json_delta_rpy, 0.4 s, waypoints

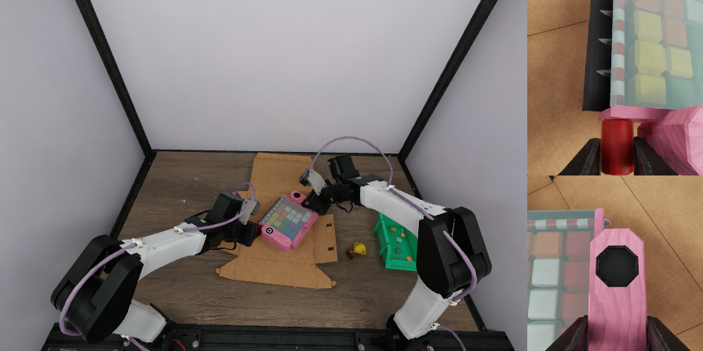R 392 -98 119, 36 52 -78, 82 -58 0, 30. L 293 69 88, 41 -57 -71, -52 -79 34, 17. Camera -130 48 804, 68 0 -73, 2 -100 1

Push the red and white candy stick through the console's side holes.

{"right": {"position": {"x": -0.9, "y": -2.6, "z": -0.8}, "rotation": {"roll": 0.5, "pitch": 0.9, "yaw": 0.5}, "grip": 0.00}, "left": {"position": {"x": 3.9, "y": 2.3, "z": 1.5}, "rotation": {"roll": 0.0, "pitch": -0.5, "yaw": 0.7}, "grip": 0.37}}
